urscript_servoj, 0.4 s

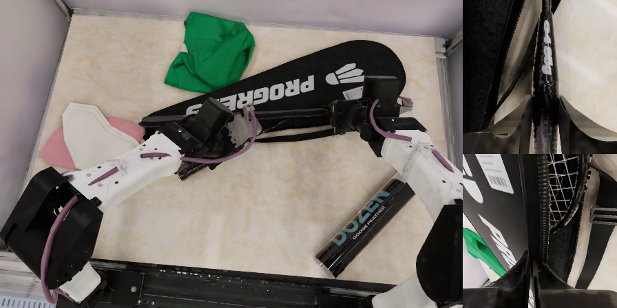R joints 7 113 74 -16 -1 88, 482 -212 61, 55 8 -83, -82 -13 -56, 2. L joints -33 113 72 -21 11 19, 347 53 23, 26 -41 -87, -82 -57 3, 26. Camera 149 3 776, 25 3 -97, 10 -99 -1
servoj([0.1148, 1.9728, 1.2906, -0.2759, -0.0130, 1.5348]) # right
rq_move(250) # right
servoj([-0.5847, 1.9706, 1.2512, -0.3685, 0.1967, 0.3334]) # left
rq_move(180) # left

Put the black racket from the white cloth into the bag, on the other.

rq_move(255) # right
servoj([-0.6067, 2.0195, 1.3142, -0.3555, 0.1233, 0.2926]) # left
rq_move(255) # left
